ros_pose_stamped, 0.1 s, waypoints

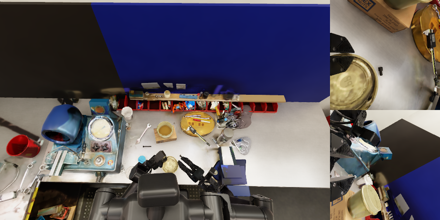R 273 -133 245, 65 76 0, 67 -57 -47, 34. L 316 -24 92, 38 -48 -79, -81 -59 -3, 5. Camera 61 -39 1402, 45 2 -89, 2 -100 -1
right_pose: {position: {x: 0.2732, y: -0.1334, z: 0.2448}, orientation: {x: -0.695, y: -0.135, z: -0.551, w: 0.443}}
right_gripper: {position: 0.0340}
left_pose: {position: {x: 0.3159, y: -0.0239, z: 0.0922}, orientation: {x: 0.842, y: -0.432, z: 0.294, w: 0.134}}
left_gripper: {position: 0.0050}

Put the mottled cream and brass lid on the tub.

right_pose: {position: {x: 0.2741, y: -0.1333, z: 0.2438}, orientation: {x: -0.695, y: -0.135, z: -0.551, w: 0.443}}
right_gripper: {position: 0.0344}
left_pose: {position: {x: 0.3354, y: -0.0034, z: 0.1422}, orientation: {x: 0.810, y: -0.378, z: 0.415, w: 0.171}}
left_gripper: {position: 0.0000}
